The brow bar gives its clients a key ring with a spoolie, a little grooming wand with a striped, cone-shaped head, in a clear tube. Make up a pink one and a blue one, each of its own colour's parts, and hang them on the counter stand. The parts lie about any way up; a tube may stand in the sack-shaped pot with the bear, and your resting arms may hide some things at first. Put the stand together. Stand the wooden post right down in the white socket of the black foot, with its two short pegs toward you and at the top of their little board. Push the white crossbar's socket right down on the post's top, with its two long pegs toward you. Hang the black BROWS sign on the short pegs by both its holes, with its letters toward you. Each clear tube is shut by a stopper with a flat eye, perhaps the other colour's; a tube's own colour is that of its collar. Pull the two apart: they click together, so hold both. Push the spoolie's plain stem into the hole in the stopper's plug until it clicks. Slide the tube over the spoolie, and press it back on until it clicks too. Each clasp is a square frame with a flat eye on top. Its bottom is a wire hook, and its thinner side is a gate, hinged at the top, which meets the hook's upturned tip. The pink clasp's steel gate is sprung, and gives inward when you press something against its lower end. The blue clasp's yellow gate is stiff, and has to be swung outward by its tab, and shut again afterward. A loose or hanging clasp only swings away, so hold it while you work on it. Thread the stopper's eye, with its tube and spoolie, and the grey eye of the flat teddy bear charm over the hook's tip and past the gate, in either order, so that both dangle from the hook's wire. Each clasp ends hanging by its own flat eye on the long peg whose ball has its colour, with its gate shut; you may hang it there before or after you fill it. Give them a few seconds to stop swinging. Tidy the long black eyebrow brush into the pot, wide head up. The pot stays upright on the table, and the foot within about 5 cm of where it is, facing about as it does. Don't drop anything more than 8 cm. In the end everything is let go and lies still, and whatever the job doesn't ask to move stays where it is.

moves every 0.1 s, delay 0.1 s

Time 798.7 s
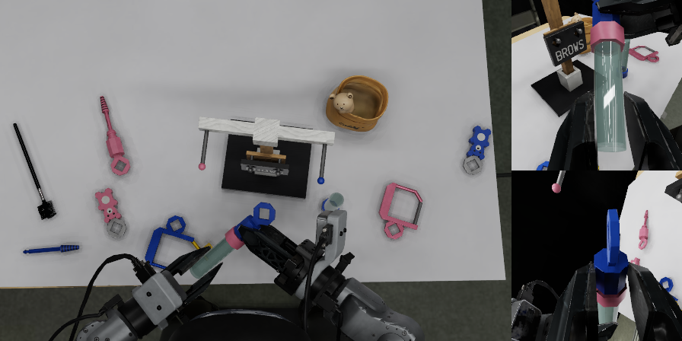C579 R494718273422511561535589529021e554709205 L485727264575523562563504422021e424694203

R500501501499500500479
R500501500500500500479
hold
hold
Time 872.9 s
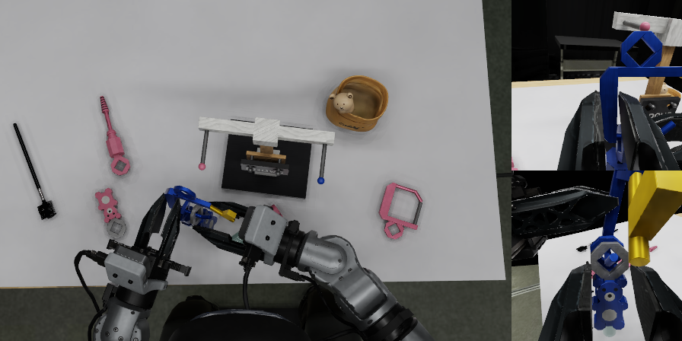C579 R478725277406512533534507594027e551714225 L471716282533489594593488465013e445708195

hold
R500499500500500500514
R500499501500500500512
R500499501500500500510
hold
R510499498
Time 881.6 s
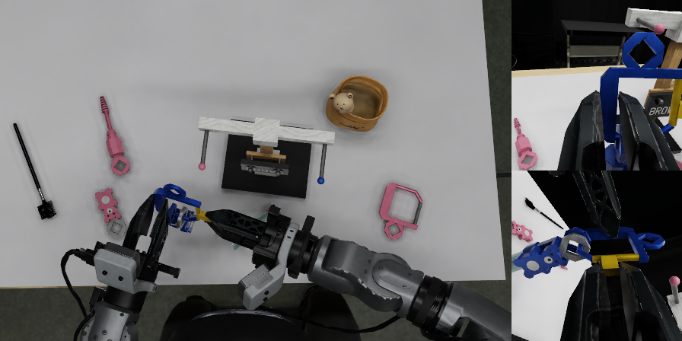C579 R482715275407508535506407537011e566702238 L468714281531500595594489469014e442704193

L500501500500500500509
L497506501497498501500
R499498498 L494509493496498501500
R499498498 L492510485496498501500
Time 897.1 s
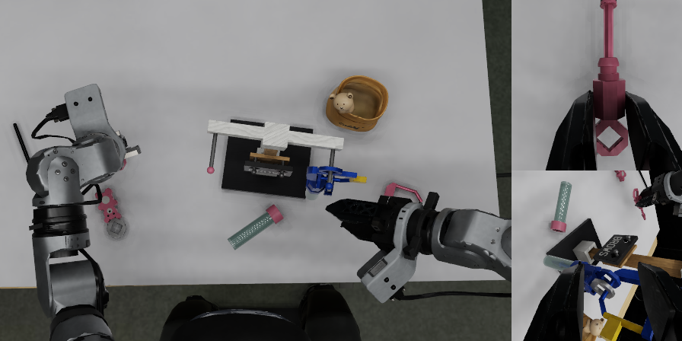C579 R520716275431569523446430547038e578665237 L443752307491594532595498532022e442706252

R478512499486524477500
R479512499486524476500
R482518500487524473500 Le495498499
R486526500487524470500 Le495497499
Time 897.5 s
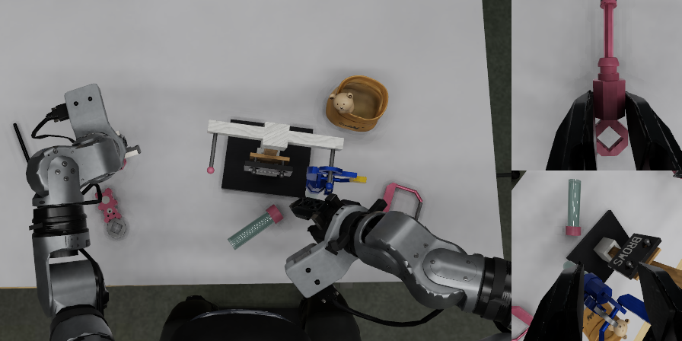C579 R509720275458588523444455570038e569673251 L443752307491594532595499532022e442705252

R488539502489520469500
R490550503490516468500 L503501500
R489559508494509471500
R486560510497502474500
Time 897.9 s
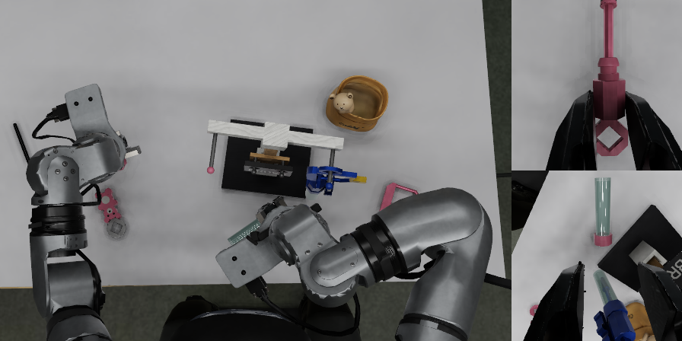C579 R502736273495599513445486582038e544682269 L443752307491594532595498532022e441705252

R489549510498499480500
R490538509499498486500
R495520507500498493500
R496509505501498497500
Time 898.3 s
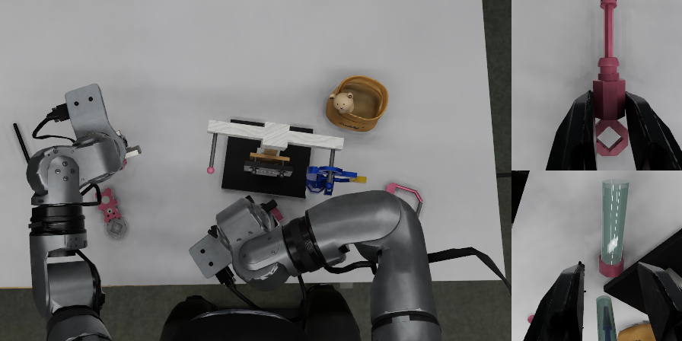C579 R499751275514599510444500583038e531688269 L444752307491594532595498532022e441705252

R497501504502498499500
R496499502
R495498501502497501500
R495498501502498501500
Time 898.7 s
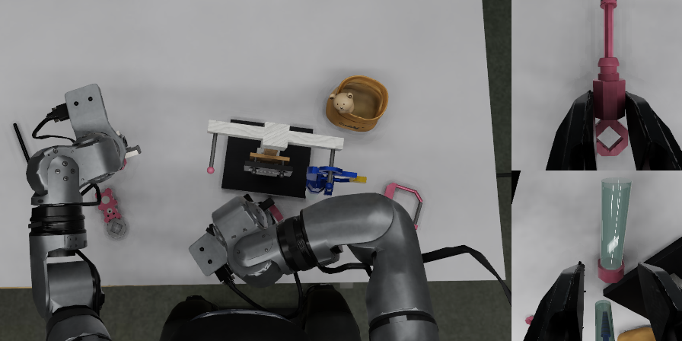C579 R499752276515598510443501582038e529688269 L443752307491594532595498532022e441705252

R495498502502498501500
R497498503
R498498502
R499499502
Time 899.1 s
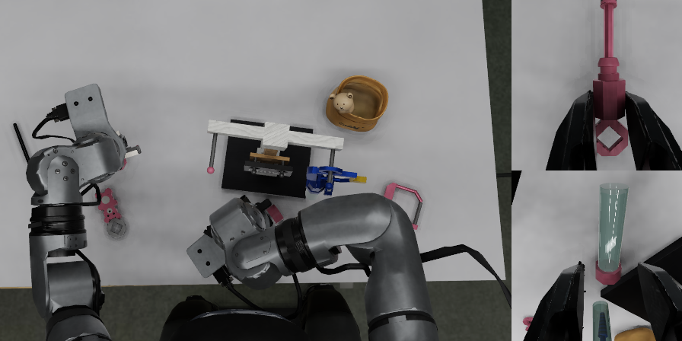C579 R498751276515598511442499582038e529688269 L443752307491594532595498532022e441705252

hold
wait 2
R501507501
R502513502
R502517502500501500500
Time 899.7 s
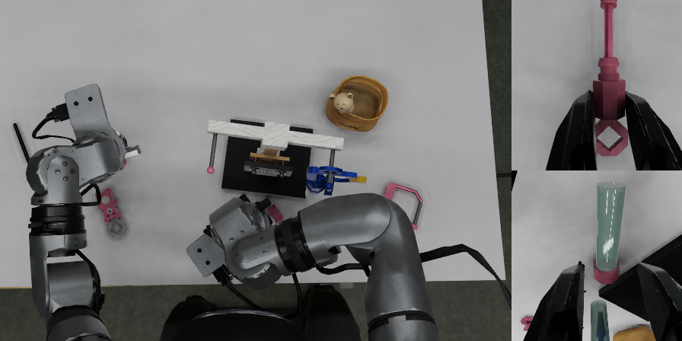C579 R499753277515598512442499582038e529689268 L443752307491594532595498532022e441705252

R502515501
R502511501
R502509501
R502509500
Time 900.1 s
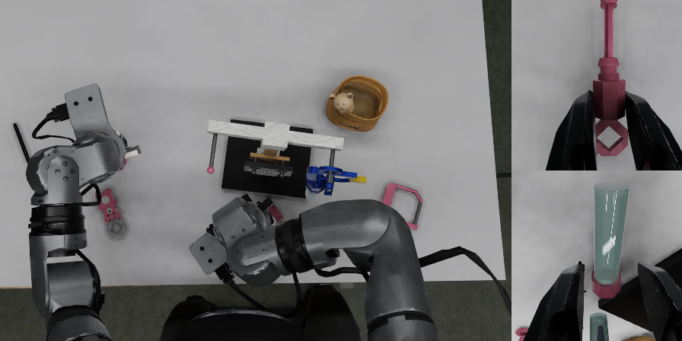C579 R499756277515598512443499582038e529692267 L443752307491594532595498532022e441705252

R502510500
R502511499
R502509499500501500500
R501506499
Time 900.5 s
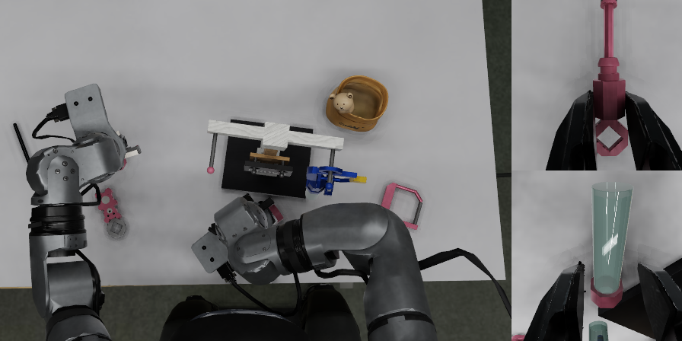C579 R499759278515598512443498582038e529693267 L443752307491594532595498532022e441705252

R501503499
R501502499499500500462
R501502498499500500462
R501502498499500500475
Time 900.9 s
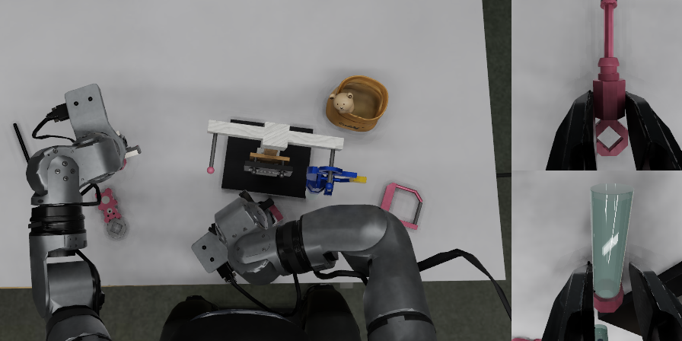C579 R499760278515598512443498582020e529693266 L443752307491594532595498532022e441705252

R501502498499501500480
R501502498499500500480
R501502498499501500480
R501502498
R501502499
R501502498
R501502498
R501502498
R501502498
R501502498
R501502498
R500485499
R500468499500500500490
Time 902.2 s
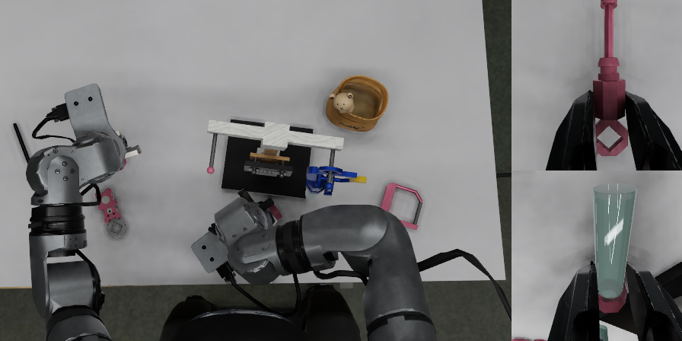C579 R499759278515598512443498582020e530692267 L443752307491594532595498532022e441705252

R497464495496499505490
R494471490492499511490
R490470484486498520490
R484462480482497527490
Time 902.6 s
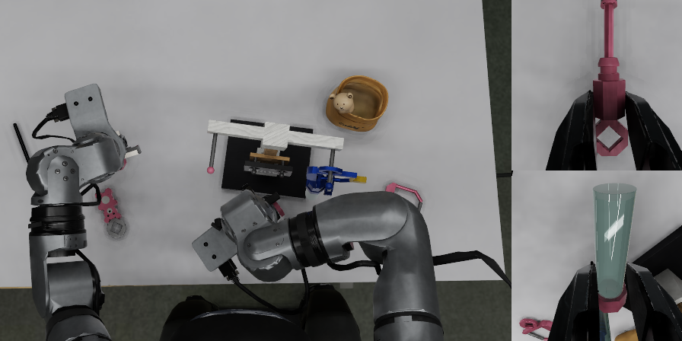C579 R499748277505600506444498583020e537688269 L443752307491594532595498532022e440705251

R482455476479495531490 L505496496505504500490
R478452476479494533490 L510493491510508499490
R479450477480494533490 L519485484520516498490
R479449477481495533490 L526477482528521498490
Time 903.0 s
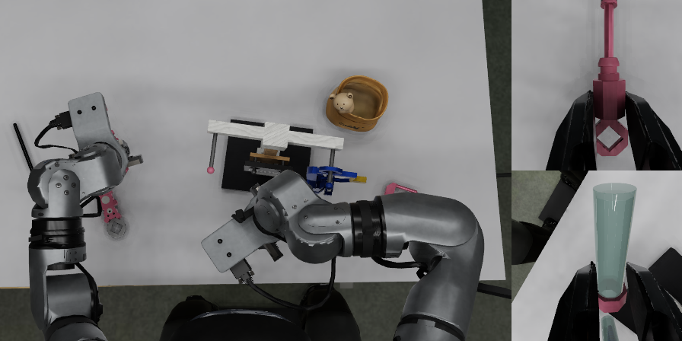C579 R495735269471594481443499582020e551687266 L446752303494591540597496524022e438708244

R481448479481495534490 L531471481533525498490
R482448480481495534490 L532468483534525498490
R485448483482498534490 L533468482534526498490
R488449486483501534490 L534468481534525498490
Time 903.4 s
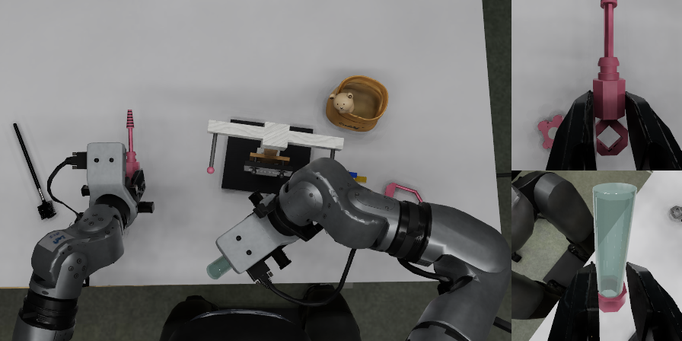C579 R489720261440569460441496581020e559691259 L455745294513572568599489492022e432709223

R494452491485505534490 L533468480535525498490
R497453495487509534490 L533468479535525498490
R501457501489514533490e512521464 L532469477535526499490
R504459504491517532490e509522461 L533470475534526499490
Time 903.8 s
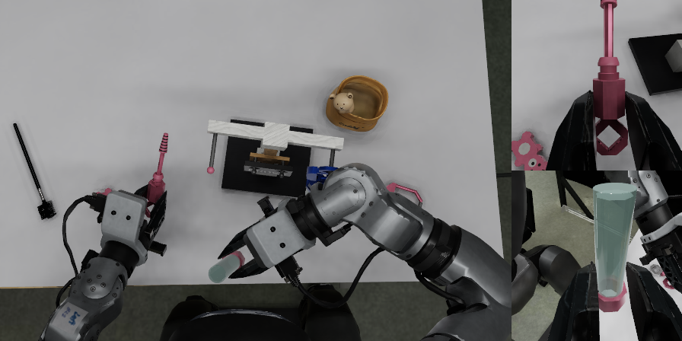C579 R488707259415534459454492588020e563697248 L466736286538541583592495461022e431705207

R507462508493520531490 L532474471532526499490
R510464511494522529490 L532476468531526499490
R511465511494523529490 L532478466531526499490e514508491
R511465510494523528490 L532480464530525498490e515511497
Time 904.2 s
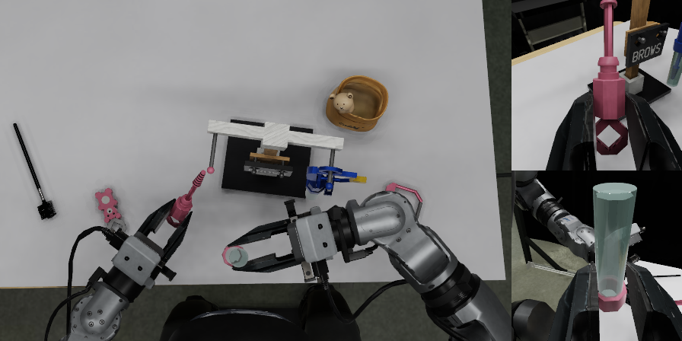C579 R491698263401500483483492598020e565704234 L476726278563508577576515437022e433704203

R510470508496518524490 L526485468524521499490
R508475505497514519490 L520489473518517500490
R505483501499507512490 L512496482509509499490
R502489498500502506490 L506500488503504499490
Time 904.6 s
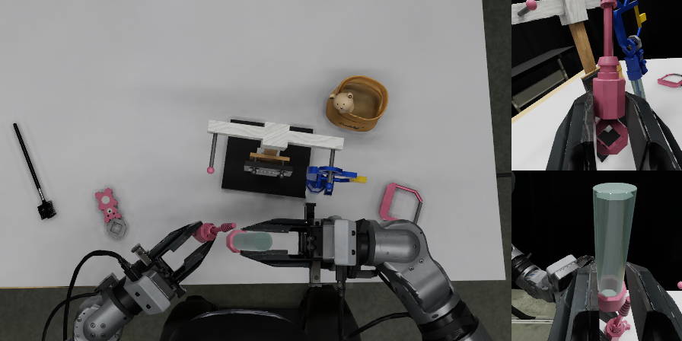C579 R494692266402478504505496600020e563707224 L484721271578490562562533428022e435707203

R501492497500499503490 L503503492
R500493496500499503490 L502503494
R500493496 L501503495
R500494496 L501503495
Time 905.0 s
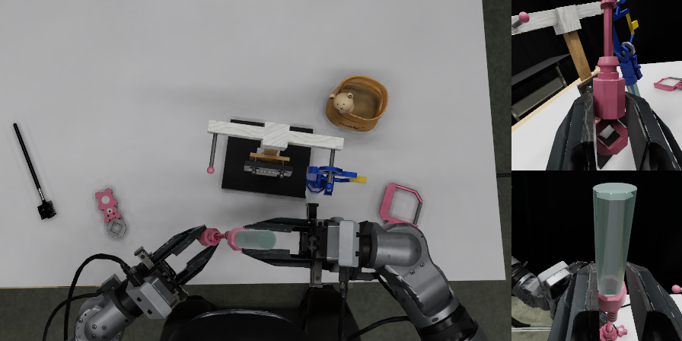C579 R494691266403477504505495600020e563707223 L484721270578489561561533428022e436708204

R500496497 L501502496
R500498498 L501501497
hold
hold
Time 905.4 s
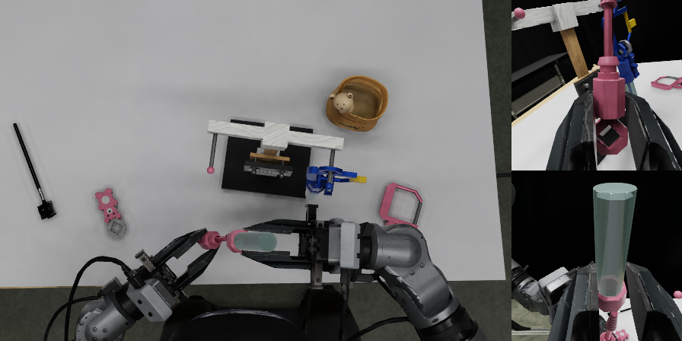C579 R494690265403475504505495600020e563707223 L484722269578490561561532428022e436708203

hold
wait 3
R501503502
R502505504499499500490
R502508506
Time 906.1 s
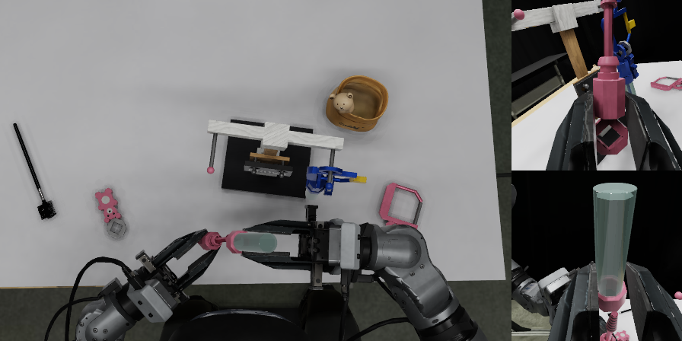C579 R494690265403475504505495600020e563707223 L484722269578489561561532428022e436708203

R502508506498499500490
R497513505
R492519503
R489523502
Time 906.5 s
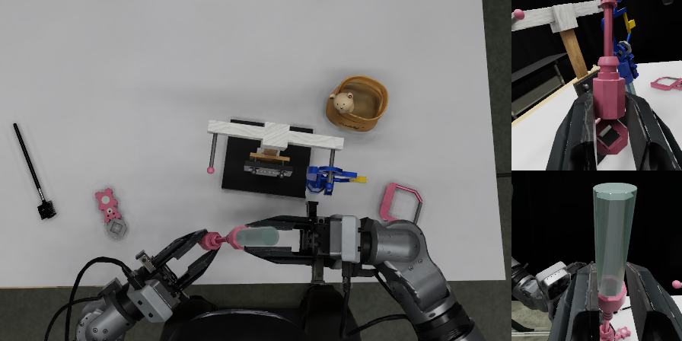C579 R494694267404474504504498600020e561709224 L484722269578489561561532428022e436708203

R489522501
R491518501
R494512500
R495509500
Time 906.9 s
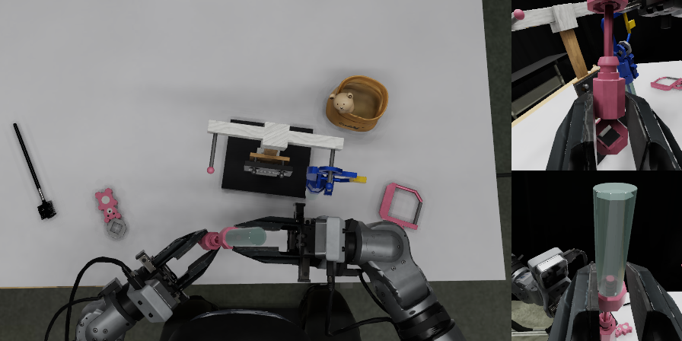C579 R491700267403475504505498600020e557711224 L484722269578489561561532428022e436708203

R495508500
R494509500
R495509500
R495509500
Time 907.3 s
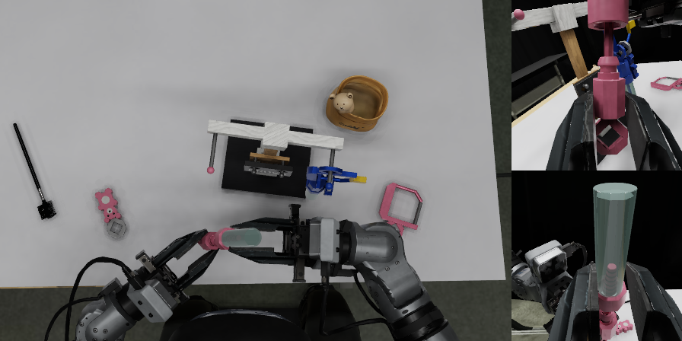C579 R490703267403475504505498600020e556712224 L484722269578489561561532428022e436708203

R495509500
R495506500
R497504499
R498502499
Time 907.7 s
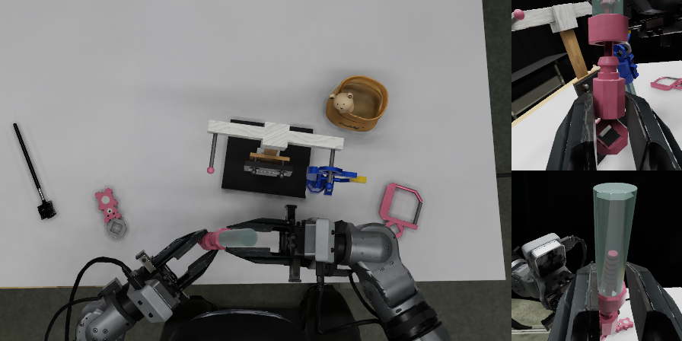C579 R489705267403475504505498600020e555713224 L484722269578489561561532428022e436708203

R498501499
R498501499
R498501499
hold
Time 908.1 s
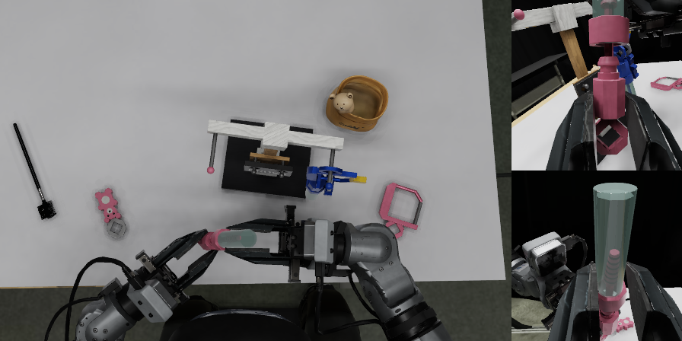C579 R489705267403475504504497600020e555713224 L484722269578489561561532428022e436708203

hold
hold
hold
R499502500
R499504500
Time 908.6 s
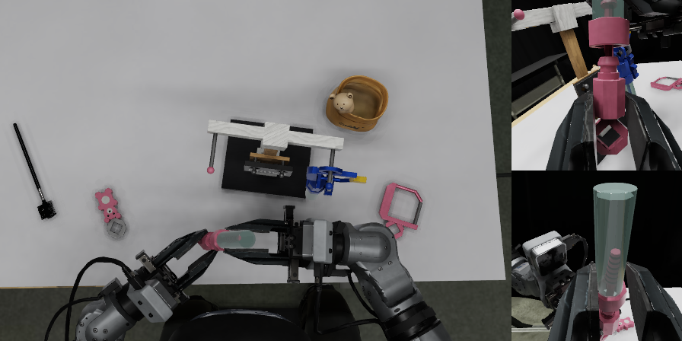C579 R488705267403475503504497600020e554713224 L484722269578489561561532428022e436708203

R498505500
R498506501
R497506501
R498506500
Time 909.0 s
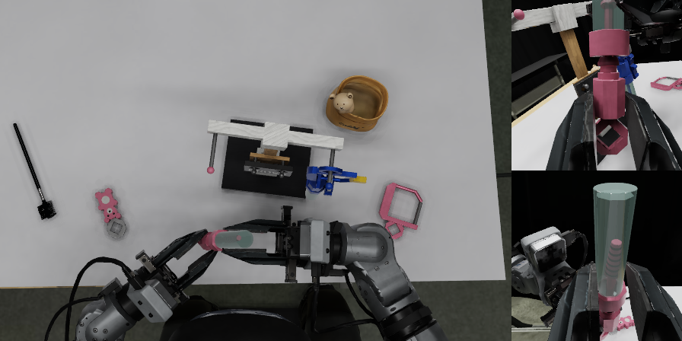C579 R487707267403475503504497600020e553713224 L484722269578489561561532428022e436708203

R499504500
hold
hold
hold
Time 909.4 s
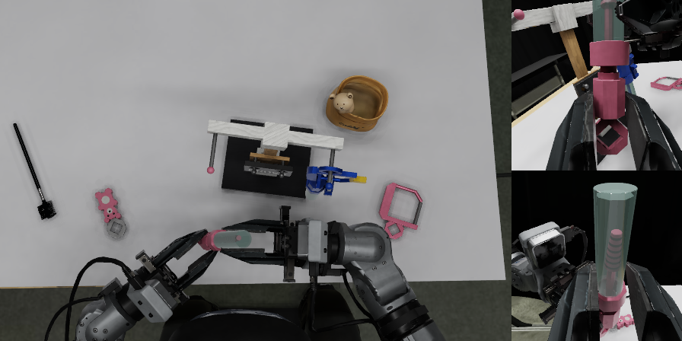C579 R487708267403475503504497600020e552714224 L484722269578489561561532428022e436708203

hold
R499502500
R498504500 L501499500
R498506500 L501498500
R498506499499500499490 L501497500501500499490
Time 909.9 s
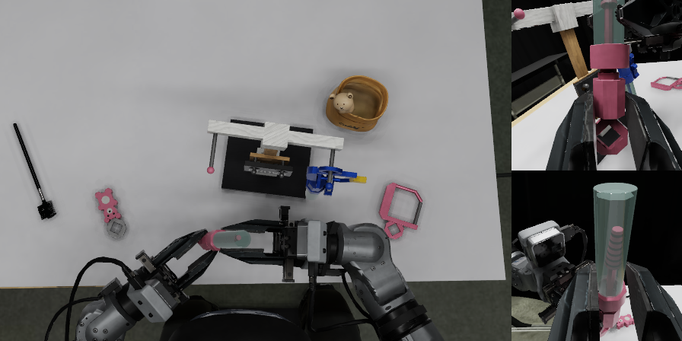C579 R487709267403475503504497600020e552714224 L484722269578490562561531428022e436708203

R498508499 L501495500502501499490
R498508499498499498490 L501494499503501498490
R498509499498499498490 L501494500503501499490
R498510499497499497490 L502492500503501498490
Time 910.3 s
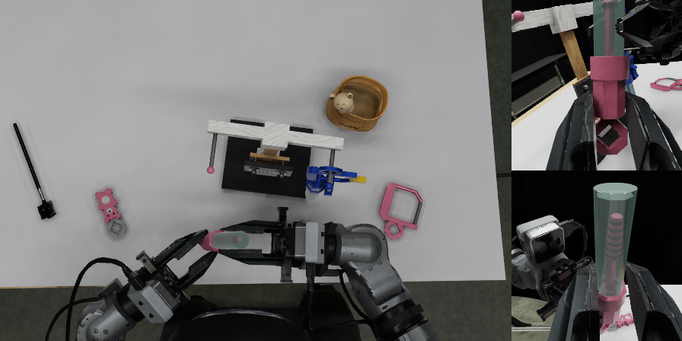C579 R486710267403475503504497600020e551714224 L484721269578489562561532428022e436708203

R498509499497500497490 L502492500503501498490
R499508499497500497490 L502491500504501498490
R499508499498500497490 L502491499504501498490
R499507499498500498490 L502491499504501498490
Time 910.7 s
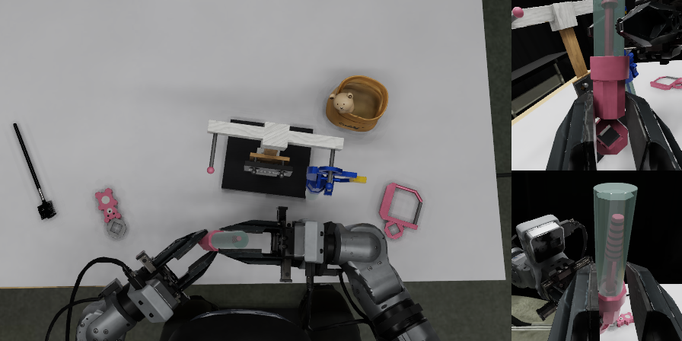C579 R486710267403475503504497600020e551714225 L484722269578490562561531427022e436708203

R499507499497500498490 L502491499504501498490
R499507499497499498490 L502491499504501498490
R499508499497499497490 L502492499504501498490
R499508499497499497490 L502492499503501498490
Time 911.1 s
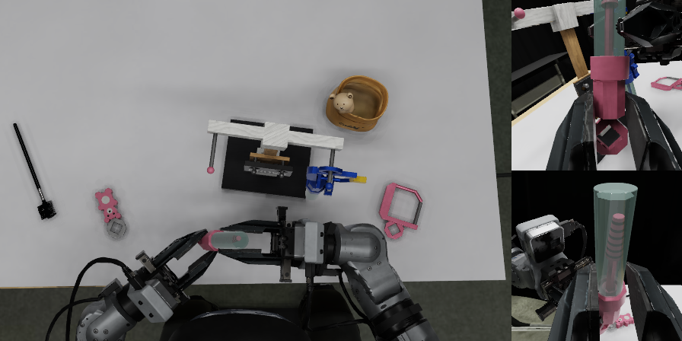C579 R486710267403474502504495600020e551714225 L484721269578489562562532428022e436708203

R499509499496500497490 L502494499502501499490
R499509499496500497490 L502494499
R500505500498500498490 L501499500500501500490
R500501500499500500490 L499505500498500501490
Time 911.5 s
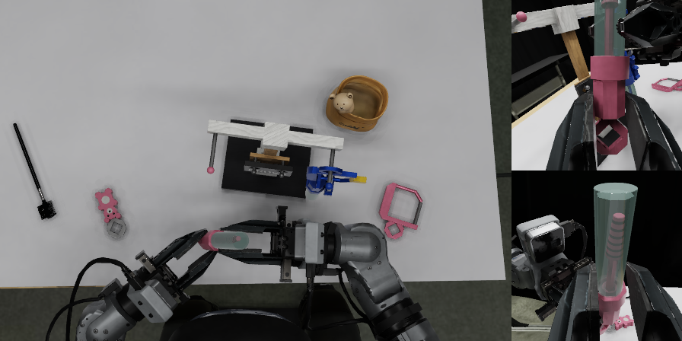C579 R486709267403474502504494600020e551714225 L484721269578489562562532428022e436708203

L499505500498500501514
R499502500 L499504500499500501512
R500503500 L499505500498500501510
L497513502495498503500
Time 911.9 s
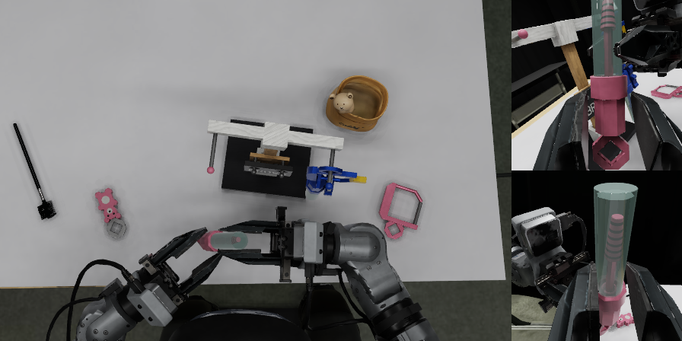C579 R486710267403475502503496600020e551714225 L485718268579485560561534428032e436707203

R500500500498500500490 L489514496494498503500
L482515491494498503500
R500503500504499497490 L476513487496498502500
R500506499510499494490 L475511486497498501500
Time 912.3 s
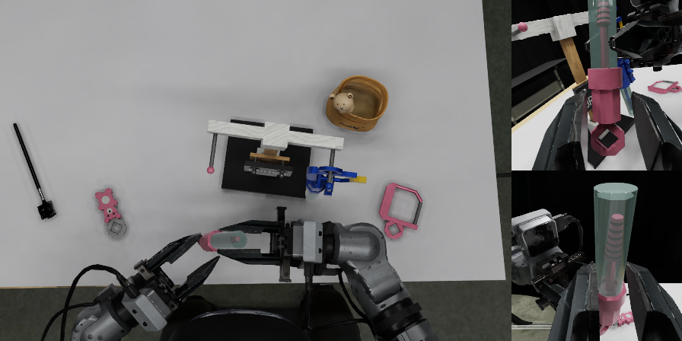C579 R486711267403476502503497600020e551714225 L482720265579487560560533427032e435706202

R499514499520497487490 L477512503492494500506
R498520499526496482490 L480513520488490499506
R498523499530495479490 L478516544480483497500
R499523499531495479490 L475517557475478496500
